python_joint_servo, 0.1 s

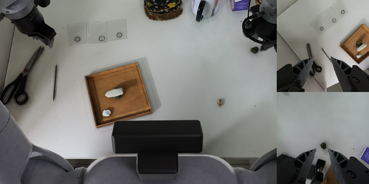R joints -141 67 96 -87 52 -10 44, 442 -284 46, 1 -1 -100, 93 37 0, 32. L joints 123 74 -83 -94 -114 37 -39, 410 311 138, 0 0 -100, -55 -84 0, 48. Camera -32 -4 856, 38 7 -92, 1 -100 -7
right.servo_j([-2.452, 1.177, 1.676, -1.520, 0.904, -0.177, 0.766])
right.gripper.move(0.032)
left.servo_j([2.143, 1.284, -1.456, -1.636, -1.984, 0.643, -0.685])
left.gripper.move(0.048)

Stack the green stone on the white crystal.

right.servo_j([-2.478, 1.178, 1.678, -1.508, 0.903, -0.176, 0.752])
right.gripper.move(0.031)
left.gripper.move(0.049)
